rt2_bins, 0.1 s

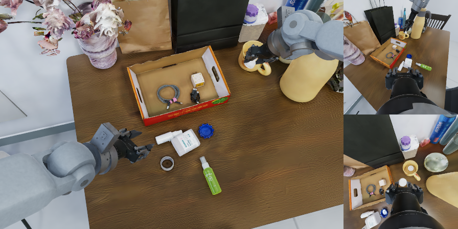R 624 -308 134, 34 11 -94, -24 -95 -19, 37. L 419 92 190, 35 -56 -75, -85 -53 0, 49. Camera 103 96 1047, 40 -10 -91, -24 -97 0

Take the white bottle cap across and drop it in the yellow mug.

0 140 115 124 115 129 120 180 126 132 128 130 128 131 130
